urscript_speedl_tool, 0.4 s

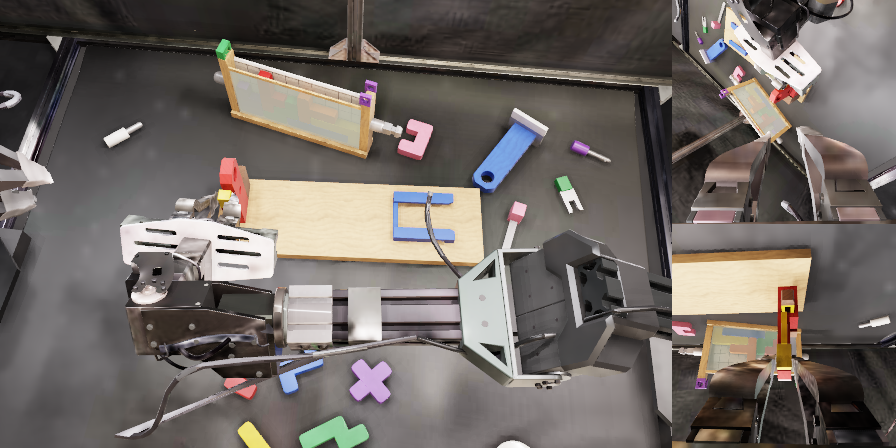R -130 585 303, 6 63 77, -100 -1 9, 13. L -249 412 228, 51 79 34, -75 60 -28, 21. Camera 699, -1 90 43, 100 1 0

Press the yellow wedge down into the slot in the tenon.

speedl(in_tool([0.007, 0.002, 0.011, 0.01, -0.05, -0.02]), a=5) # right
rq_move(255) # right
speedl(in_tool([0.000, 0.000, 0.000, 0.00, 0.00, 0.00]), a=5) # left
rq_move(177) # left
